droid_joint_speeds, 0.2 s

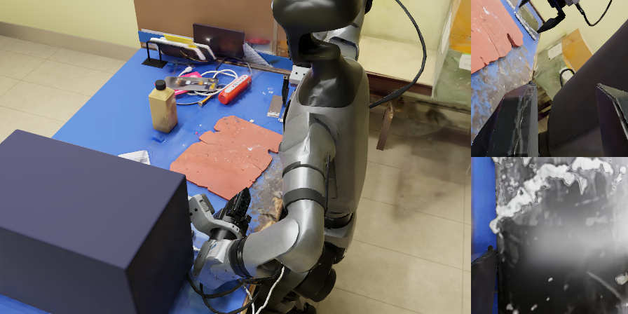R joints -26 -112 79 -3 23 -39 33, 101 -280 12, -2 40 -92, 100 6 0, 67. L joints 34 82 1 -11 -81 14 -82, 107 150 91, 6 -100 2, -57 -2 82, 28. Camera -111 747 783, 26 -68 -68, -93 -36 0

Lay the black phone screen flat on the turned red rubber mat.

[-0.02, -0.18, -0.02, -0.09, 0.09, -0.07, 0.08, 0.24, 0.00, 0.00, 0.00, 0.00, 0.00, 0.00, 0.00, 0.65]
